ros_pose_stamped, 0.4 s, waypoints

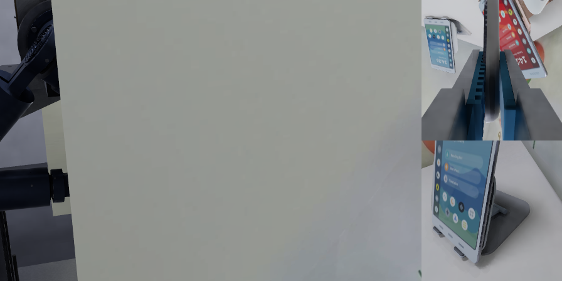R 312 -431 137, 94 -1 -34, -11 -95 -29, 92. L 570 174 208, 4 -85 -53, 94 22 -28, 7. Camera -90 -1455 742, 28 88 -37, 95 -30 0
right_pose: {position: {x: 0.3117, y: -0.4306, z: 0.1373}, orientation: {x: -0.809, y: 0.133, z: -0.566, w: 0.089}}
right_gripper: {position: 0.0916}
left_pose: {position: {x: 0.5701, y: 0.1736, z: 0.2082}, orientation: {x: 0.491, y: 0.725, z: -0.387, w: 0.289}}
left_gripper: {position: 0.0070}

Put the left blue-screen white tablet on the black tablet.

right_pose: {position: {x: 0.3117, y: -0.4324, z: 0.1394}, orientation: {x: -0.809, y: 0.133, z: -0.566, w: 0.089}}
left_pose: {position: {x: 0.5658, y: 0.1701, z: 0.2273}, orientation: {x: 0.439, y: 0.735, z: -0.420, w: 0.301}}
left_gripper: {position: 0.0000}
